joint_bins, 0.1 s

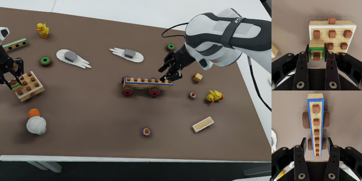R joints 4 -6 8 -135 35 128 80, 468 -210 123, -4 43 -90, -100 -2 4, 47. L joints 0 -10 -4 -143 -12 121 -33, 396 374 74, -20 -18 -96, 64 -77 1, 32. Camera 8 11 714, 52 -15 -84, -2 -99 16

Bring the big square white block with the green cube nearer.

128 128 128 128 128 128 128 138 125 130 125 130 128 128 126 0
